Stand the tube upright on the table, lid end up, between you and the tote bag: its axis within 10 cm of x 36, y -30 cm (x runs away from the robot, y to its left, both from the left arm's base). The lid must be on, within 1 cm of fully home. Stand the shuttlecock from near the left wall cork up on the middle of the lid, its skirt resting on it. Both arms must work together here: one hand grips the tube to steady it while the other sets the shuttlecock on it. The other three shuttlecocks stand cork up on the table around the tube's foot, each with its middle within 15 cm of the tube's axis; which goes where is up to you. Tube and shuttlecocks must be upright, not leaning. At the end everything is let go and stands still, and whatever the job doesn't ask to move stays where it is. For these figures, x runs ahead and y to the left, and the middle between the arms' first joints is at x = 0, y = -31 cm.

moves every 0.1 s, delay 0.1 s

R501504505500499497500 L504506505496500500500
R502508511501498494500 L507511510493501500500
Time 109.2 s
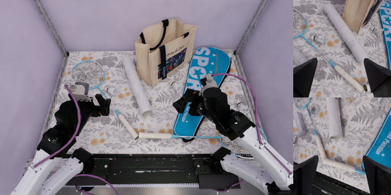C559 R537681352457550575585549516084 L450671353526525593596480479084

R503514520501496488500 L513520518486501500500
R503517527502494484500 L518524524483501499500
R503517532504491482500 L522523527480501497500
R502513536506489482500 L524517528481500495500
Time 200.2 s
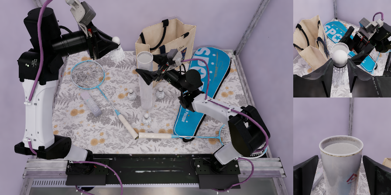C559 R495647382420462546550501587083 L477608369587512548549500413024

L533485524503496494490
L532493524503496495490
L529494523504495495490
L524494520505495496490
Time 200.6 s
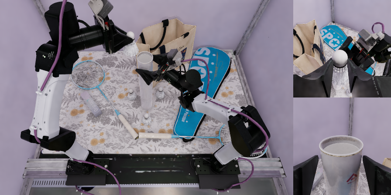C559 R495647382420462546550501587083 L488608374587511548548497412024

L521500520504496496490
L517503520503496496490
L515504518503496496490
L511497513504497496490
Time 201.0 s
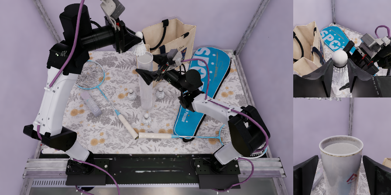C559 R495647382420462546550501587083 L494612378587512549549497413024

L509492508505498495490
L506489506506498495490
L506492506505498495490
L505491503505498495490
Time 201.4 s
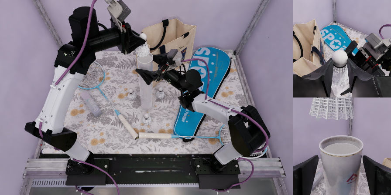C559 R495647382420462546550501587083 L497617380586513549550497413024

L503485501506498494490
L503483499506499494490
L502482498507499494490
L502481497507499494490
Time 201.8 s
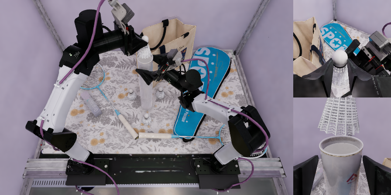C559 R495647382420462546550501587083 L498620382586513550550497414024

L501481497506499494490
L500478497506499494490
L499478497506499494490
L499479497505499495490
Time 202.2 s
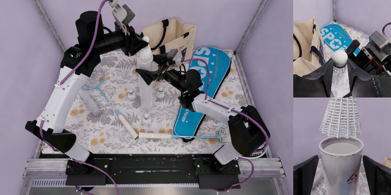C559 R495647382420462546550501587083 L499620382586512550550497414024

L499479496505499495490
L499480496505499495490
L499480496505499495490
L499480497505499495490
L499480496505499495490
L499480496505499495490
L499480496505499495490
L499480496505499495490
L499479497505499495490
L499481497505499495490
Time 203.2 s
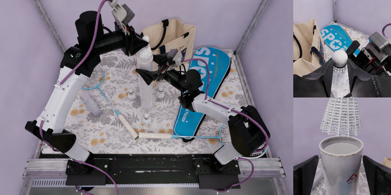C559 R495647382420462546550501587083 L499619382586511550550497414024

L499485498504499496490
L500489499502499497490
L500493500
L501496500
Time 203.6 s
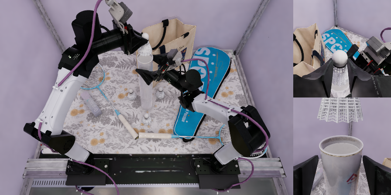C559 R495647382420462546550501587083 L499616381586507551551499414023

L501496500
L500496500
L500496500
L500496501
L500496501
L500496501
L500496501
R500500500499500500483 L500496501
R500500500499500500483 L500496501
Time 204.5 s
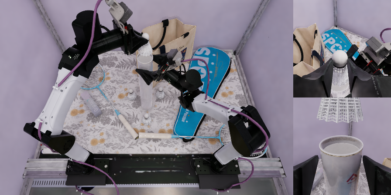C559 R495647382420462546550501587081 L499616381586507551551498414023

R500500500500500500487 L500496500
L500497500
L500498500
L500498500
L500498500
L500498500
hold
R500500500499500500490
R500500500499500500490
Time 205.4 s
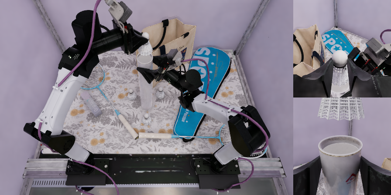C559 R495647382420462546550501587065 L499616381586507551551498414023

R500500500500500500492
R500500500500500500493
R500500500499500500493
hold
R500501499
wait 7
L499501499
L499504499
L498508499
L498514498501500500490
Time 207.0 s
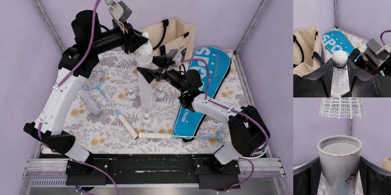C559 R494647382420462546550501587064 L499615381586505551551499414023

L498518498
L498518500
L499512501
L499512502
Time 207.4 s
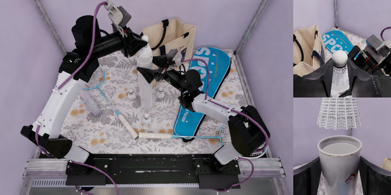C559 R494647382420462546550501587064 L498618380586505551551499414023

L499514501
L499516501
L499516501
L499513501
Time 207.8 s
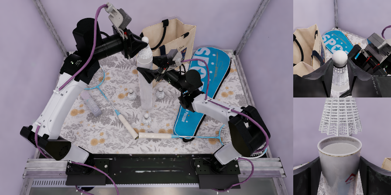C559 R495647382420462546550501587064 L498620381586504551551499414023

L499513501
L499511500
L498511500
L498510500
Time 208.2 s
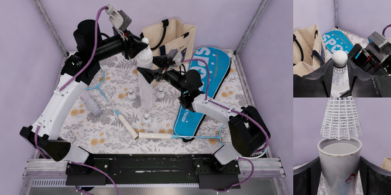C559 R495647382420462547550501587064 L498621381586504551551500414023

L498510501
L499510501
L499511501
L499511501
L499511501
L499511501
L499511501
L499511501
L499511501
L499511501
L499511501
L499511501
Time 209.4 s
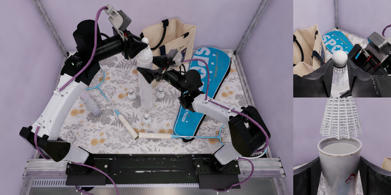C559 R495647382420462547550501587064 L498620381586503551551500414023

L499510501
L499507500
L499503499
hold
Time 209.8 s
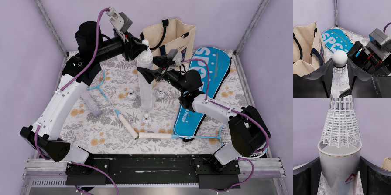C559 R495647382420462547550501587064 L498623381586505551551499414023

hold
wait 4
L500501500
L500502500
L500502500500500500536
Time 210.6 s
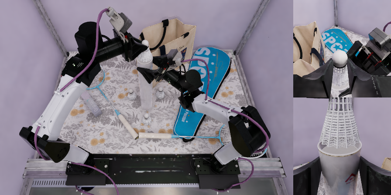C559 R495647382420462547550501587064 L498623380586505551551499414023

L500501500500500500536
L500499500501500500533
L500498500
L500498500
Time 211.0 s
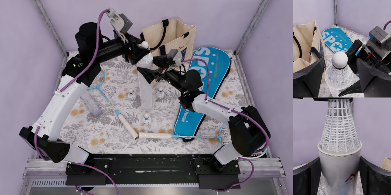C559 R495648382420462547550502587064 L498624380586506551551498414058

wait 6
L491495495
L482491490
L471488483
L467489479
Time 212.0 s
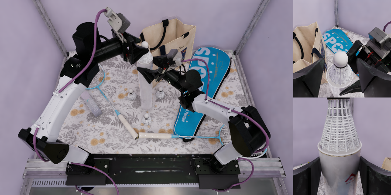C559 R495648382420462547550502587064 L496622380585504552552500415058

L470494477498502501500
L483503484496503502500
L488512488494503503522
L490519493492503503522
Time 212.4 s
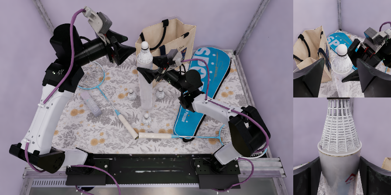C559 R495648382420462547550502587064 L486614373585499553553503415060

L489521494492502503517
L488518493493502502500
L491513491495502502500
L495513493496502501500
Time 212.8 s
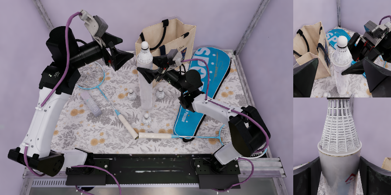C559 R495648382420462547550502587064 L483617372585502553553502415080

L497516496495502502500
L499520499495502502500
L499518501496501501500
L499515502496501501500
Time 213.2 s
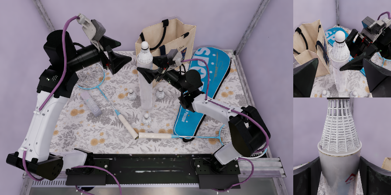C559 R495648382420462547550502587064 L481620370585503552552501415080

L499509501
L499502501
L500502501
L500502501
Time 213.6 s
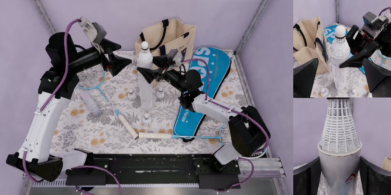C559 R495648382420462547550502587064 L481622370585504552552500415080

L500503502
L500503502
L500503502
L500503502
L500503502
L501503502
L501503502
L501503501
L501503502
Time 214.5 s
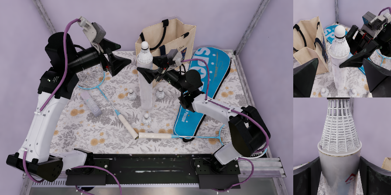C559 R495648382420462547550502587064 L481622370586504552552500414080

L501503502
L501503502
L501503502
L501503502
L501503502
L501503502
L501503502
L501503502
L501502502
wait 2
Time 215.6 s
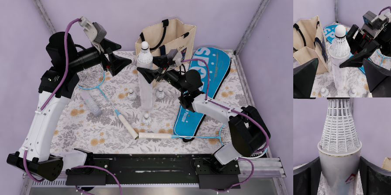C559 R495648382420462547550502587064 L481623370586505551552499414080

hold
hold
hold
R500500500501500500520
R500500500501500500520
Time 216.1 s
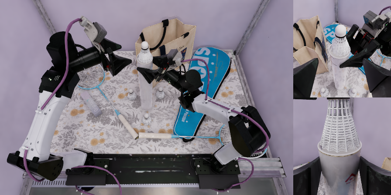C559 R495648382420462547550502587065 L481623370586505551552499414080

R500499500501500500517
R501495500
R501493500503500502500
R501492500503501502500
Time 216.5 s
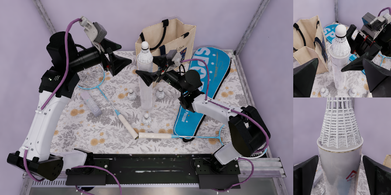C559 R494650382419464547549502587083 L481623370586505551552499414080

R501492501503501502500
R501492501503501502500
R501492501503501502500
R501492501503501502500
R501492501503501502500 L500498499
R510491496503501502500 L500498499
R519490490503501502500 L499498499
R531488483503501502500 L499498499
R541481475504500503500 L499498499
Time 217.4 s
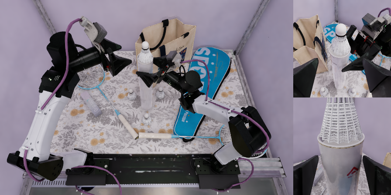C559 R496651381419466547549503587083 L481623370586505551552499414080

R537477477504499504500 L500498499
R534481477503499503500 L500498499
R528490479 L500498499
R526498481 L499498499
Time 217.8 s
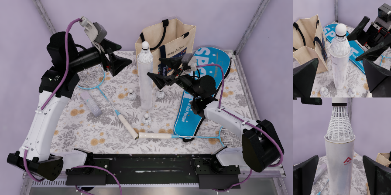C559 R507646375421461547551501586083 L481623370586505551552499414080

R520498486 L499498500
R516498487 L499498500
R513501489 L500498499
R513503491 L500498499
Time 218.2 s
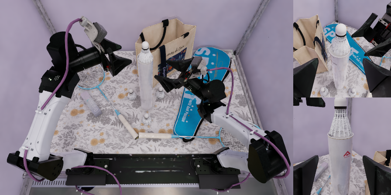C559 R514645371421460546550500586083 L481623370586505551552499414080

R512501491
R511499492
R508500493
R505503495
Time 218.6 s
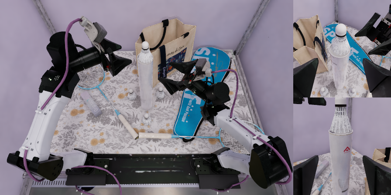C559 R517645369421461546550500587083 L481623370586505551552499414080

R502506497
R501509498
R502505499
R502501499
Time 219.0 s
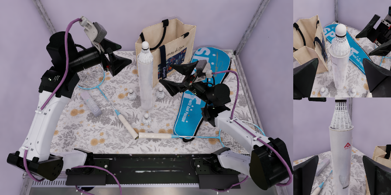C559 R518647368420462547550502587083 L481623370586505551552499414080

R502497498
R502496499
R502497499
R502497499
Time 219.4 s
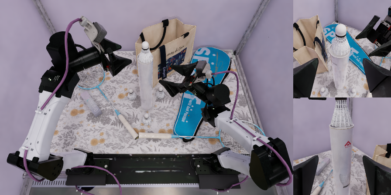C559 R518648368420462546549502587083 L481623370586505551552499414080

R502497499
R502497499
R502497499
R502497499
R501498500
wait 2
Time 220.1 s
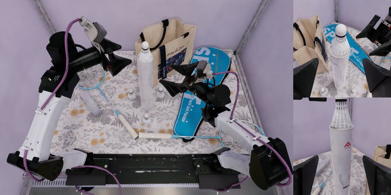C559 R518647368420461546549501587083 L481623370586505551552499414080

hold
hold
hold
hold
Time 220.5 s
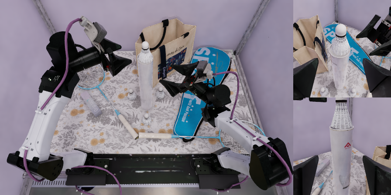C559 R518647368420461546549501587083 L481623370586505551552499414080

hold
hold
hold
hold
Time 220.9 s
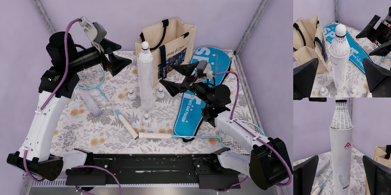C559 R518647368420461546549501587083 L481623370586505551552499414080

hold
hold
hold
hold
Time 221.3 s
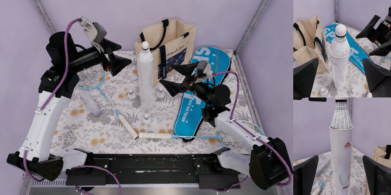C559 R518647368420461546549501587083 L481623370586505551552499414080

done
